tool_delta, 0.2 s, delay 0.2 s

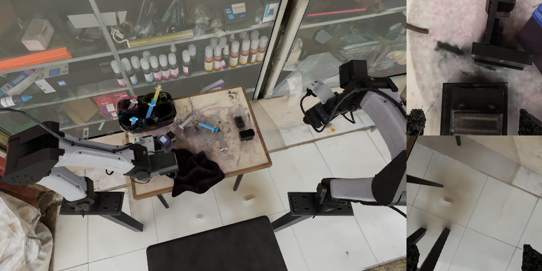R 383 687 454, -17 94 31, 81 -5 58, 79. L -203 816 340, -13 83 55, 98 1 21, 72. Camera 837, -1 88 48, 100 1 0

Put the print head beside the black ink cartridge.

R505487493507504496499 L500504503499501500499
